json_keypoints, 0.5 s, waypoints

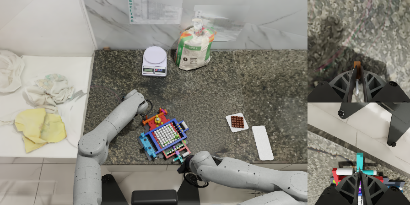R 286 -171 75, 29 15 -94, -49 87 -1, 2. L 581 117 14, 19 18 -96, 69 -72 0, 10. Camera 8 12 1236, 47 -2 -88, -2 -100 2
{"right": {"points": [251.5, -189.5, 188.9, 291.7, -180.8, 75.6, 281.2, -161.8, 75.4]}, "left": {"points": [558.4, 95.6, 129.7, 591.6, 106.6, 13.9, 570.7, 128.3, 13.9]}}

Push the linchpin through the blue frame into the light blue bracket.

{"right": {"points": [251.3, -189.5, 188.7, 291.4, -180.5, 75.5, 281.2, -162.1, 75.2]}, "left": {"points": [551.7, 102.8, 155.8, 583.3, 113.0, 40.1, 571.2, 128.9, 39.9]}}
